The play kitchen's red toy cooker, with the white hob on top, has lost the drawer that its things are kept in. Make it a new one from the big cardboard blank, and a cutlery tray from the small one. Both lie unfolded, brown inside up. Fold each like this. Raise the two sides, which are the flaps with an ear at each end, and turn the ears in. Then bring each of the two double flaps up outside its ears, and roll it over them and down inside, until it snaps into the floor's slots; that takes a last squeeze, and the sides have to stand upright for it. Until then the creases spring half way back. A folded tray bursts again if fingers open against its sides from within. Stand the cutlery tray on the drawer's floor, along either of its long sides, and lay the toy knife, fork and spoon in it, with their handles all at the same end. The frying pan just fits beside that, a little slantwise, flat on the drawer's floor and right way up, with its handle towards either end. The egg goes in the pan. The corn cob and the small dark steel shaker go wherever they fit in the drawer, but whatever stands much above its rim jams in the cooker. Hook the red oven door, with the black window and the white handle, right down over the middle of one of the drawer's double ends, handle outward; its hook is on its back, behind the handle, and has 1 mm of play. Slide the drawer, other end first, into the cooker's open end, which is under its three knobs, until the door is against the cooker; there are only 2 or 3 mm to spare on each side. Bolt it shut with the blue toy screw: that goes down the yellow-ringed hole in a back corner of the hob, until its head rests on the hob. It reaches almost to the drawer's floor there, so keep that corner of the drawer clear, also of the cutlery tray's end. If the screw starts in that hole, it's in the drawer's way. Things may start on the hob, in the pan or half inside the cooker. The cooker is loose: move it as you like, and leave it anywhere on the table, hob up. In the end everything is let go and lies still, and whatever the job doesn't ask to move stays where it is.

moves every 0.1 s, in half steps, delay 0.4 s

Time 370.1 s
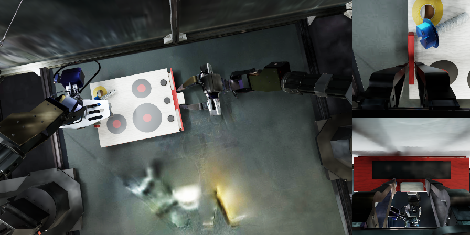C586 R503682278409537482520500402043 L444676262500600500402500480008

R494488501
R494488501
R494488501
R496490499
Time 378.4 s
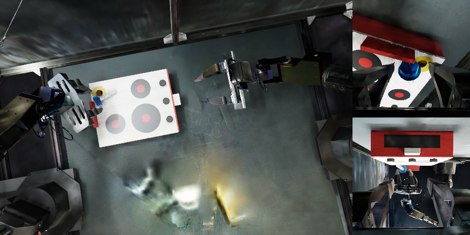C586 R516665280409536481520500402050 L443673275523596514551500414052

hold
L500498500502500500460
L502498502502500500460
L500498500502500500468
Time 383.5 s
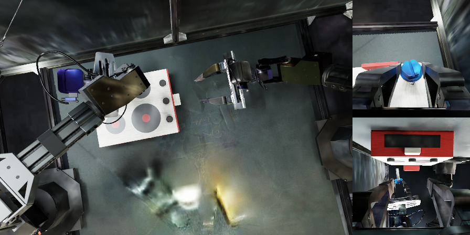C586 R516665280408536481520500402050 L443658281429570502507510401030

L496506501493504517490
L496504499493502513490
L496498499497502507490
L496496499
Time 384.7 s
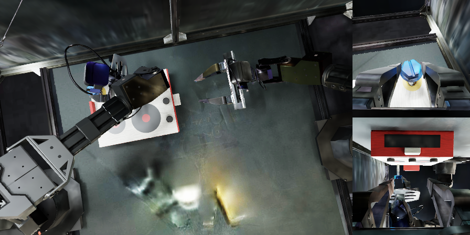C586 R516665280408536481520500402050 L443662281414551499501499400030

hold
L498504500
L498510500
L498512500
L500516500
L498520498
L498524498
L498526498
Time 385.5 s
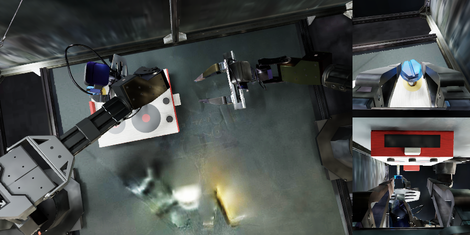C586 R516665280408536481520500402050 L442662281414550499501499400030

L498524498
L498526498
L498526498
L498528498
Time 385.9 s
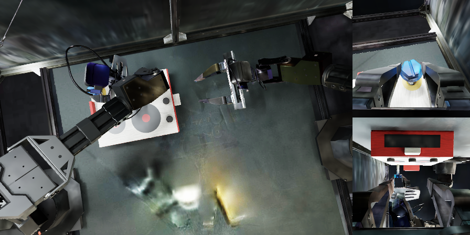C586 R516665280408536481520500402050 L442664281414551499500500400030

L498528498
L498528498
L498528498
L498528498
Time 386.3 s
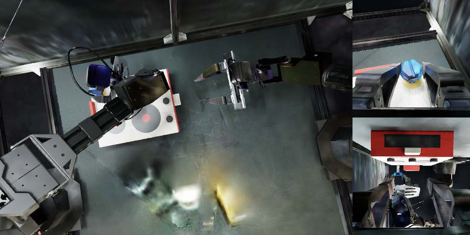C586 R516665280408536481520500402050 L442666281414551500500500400030

L498528498
L497530495
L498524498
L496524497
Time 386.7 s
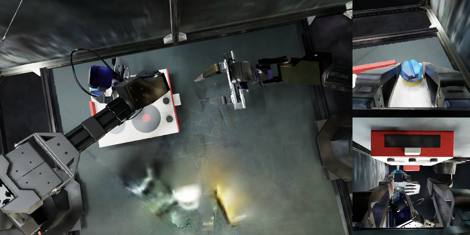C586 R516665280408536481520500402050 L443669281414551500500500400030

L496524497
L496520497
L497524495
L499526496
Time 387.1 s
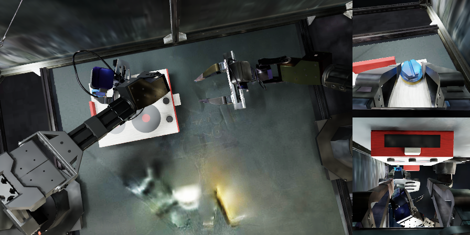C586 R516665280408536481520500402050 L443671281414551500500500400030

L497524495
L496518497
L496514497
L497514495
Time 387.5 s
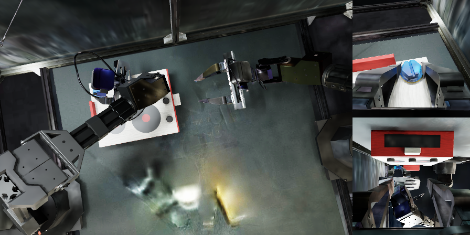C586 R516665280408536481520500402050 L443673281414551500500500400030

L496514497
L496514497
L499514496
L498512498
L496514497
L498508498498498502517
L498500500498498502517
L498500502498498500514
hold
L528470503
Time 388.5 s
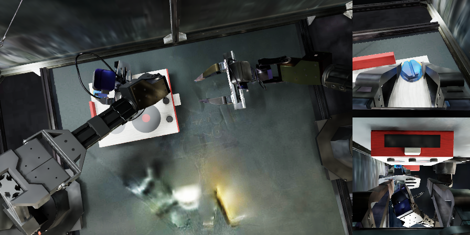C586 R516665280408536481520500402050 L443674281414551500500500400030

L554440504
L560414493500500492500
L552404482501500486500
L537424458503500476500
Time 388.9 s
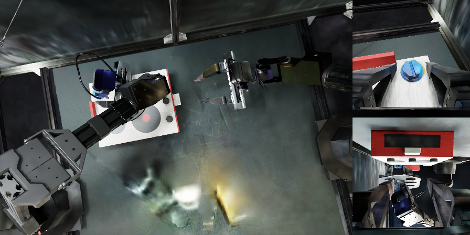C586 R516665280408536481520500402050 L443674281414550499501499400045

L524448437504500470500
L520470430501500472500
L516480426501500472500
L512484425501500472500
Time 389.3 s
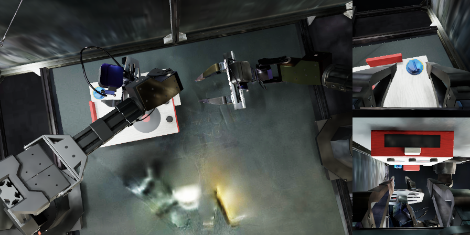C586 R516665280408536481520500402050 L451661279416554498501498400045

L512486427501500474500
L508492449499500482500
L508494459499498484500
L507496463501498486500
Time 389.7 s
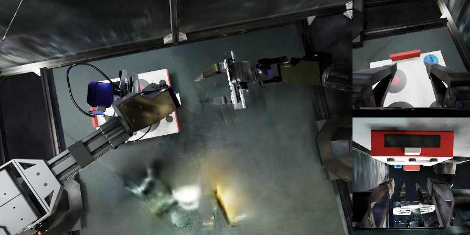C586 R516665280408536481520500402050 L455656267426567499501499400045

L507496465501500486500
L506496469500500488500
L505498474500498492500
L504498478499498494500
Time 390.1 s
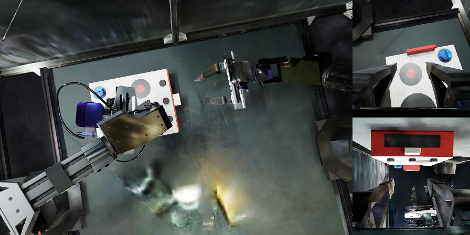C586 R516665280408536481520500402050 L456654258434575499501499400045

L504498480499500494500
L504500480500500492500
L504500480499500494500
L505500485499498494500
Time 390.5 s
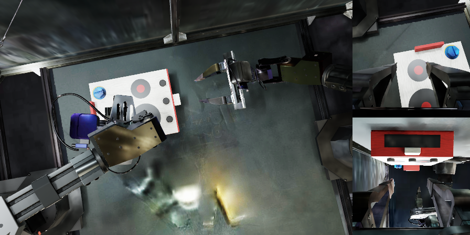C586 R516665280408536481520500402050 L457653253439579499501500400045

L504502491
L501502494
L501502496
hold
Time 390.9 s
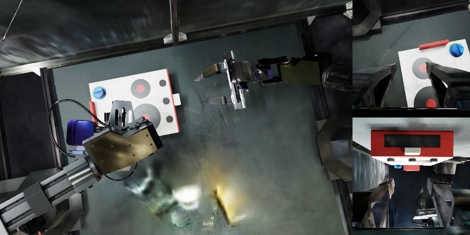C586 R516665280408536481520500402050 L457652250442581499500499400045

hold
hold
hold
hold
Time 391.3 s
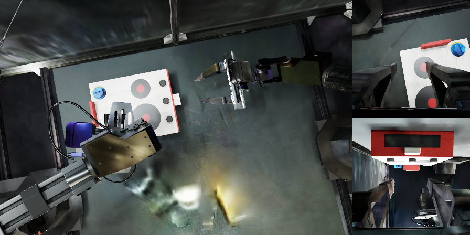C586 R516665280408536481520500402050 L458652249443582499501499400045

hold
hold
hold
hold
hold
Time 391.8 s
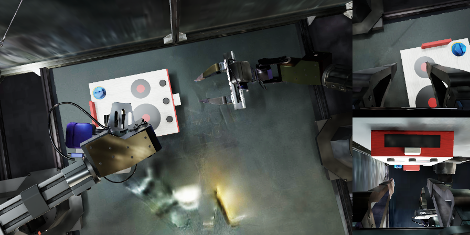C586 R516665280408536481520500402050 L458652249443582499501499400045

hold
hold
hold
hold
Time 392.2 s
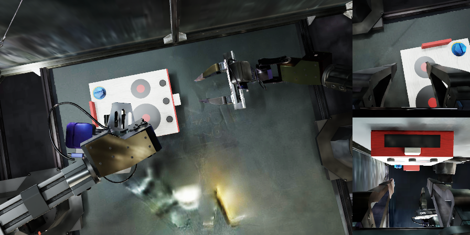C586 R516665280408536481520500402050 L458652249443582499501499400045

hold
hold
hold
hold
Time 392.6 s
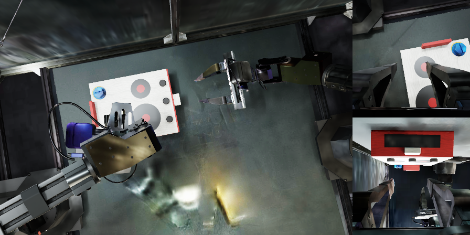C586 R516665280408536481520500402050 L458652249443582499501499400045

hold
hold
hold
hold
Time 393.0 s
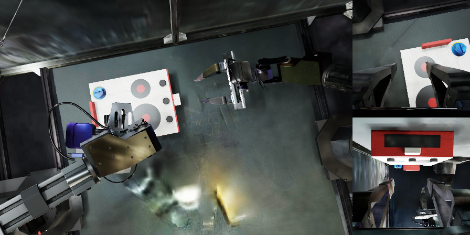C586 R516665280408536481520500402050 L458652249443582499501499400045

done
